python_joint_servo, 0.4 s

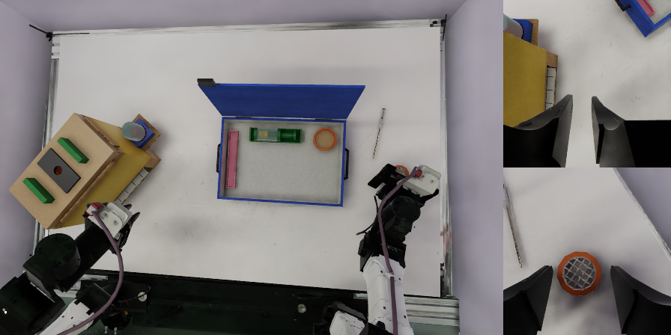R joints -18 91 30 31 7 4, 361 -455 33, 77 -40 -50, -46 -89 1, 66. L joints -33 60 61 -41 -2 8, 257 159 226, 66 -36 -66, -58 -80 -14, 21. Camera 327 -194 896, 5 13 -99, 4 -99 -13
right.servo_j([-0.323, 1.593, 0.525, 0.547, 0.116, 0.063])
right.gripper.move(0.066)
left.servo_j([-0.571, 1.055, 1.061, -0.723, -0.039, 0.144])
left.gripper.move(0.021)

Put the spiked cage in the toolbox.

left.servo_j([-0.570, 1.052, 1.049, -0.714, -0.034, 0.145])
